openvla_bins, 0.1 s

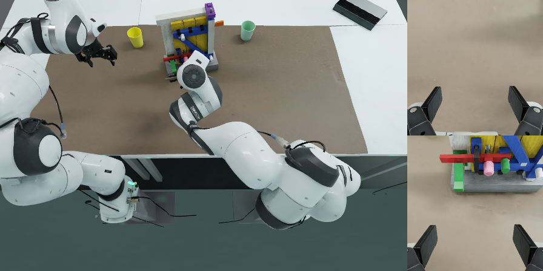R -79 -260 1017, -15 -26 95, 97 -22 10, 87. L -425 -299 1002, -1 31 95, 100 -8 3, 87. Camera 1034, 0 -40 -92

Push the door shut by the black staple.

128 128 128 128 128 128 255 128 128 128 128 128 128 254
